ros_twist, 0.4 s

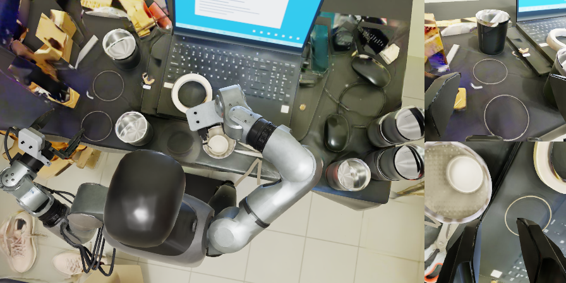R 248 -79 123, -4 5 -100, 89 45 -2, 29. L 153 285 135, 90 -33 -28, -33 -94 4, 82. Camera 90 -81 1007, 11 2 -99, 22 -98 0

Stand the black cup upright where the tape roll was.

right_twist: {linear: {x: -0.026, y: 0.018, z: -0.006}, angular: {x: 0.02, y: 0.02, z: 0.04}}
right_gripper: {position: 0.030}
left_twist: {linear: {x: 0.000, y: 0.000, z: 0.000}, angular: {x: 0.00, y: 0.00, z: 0.00}}
left_gripper: {position: 0.082}
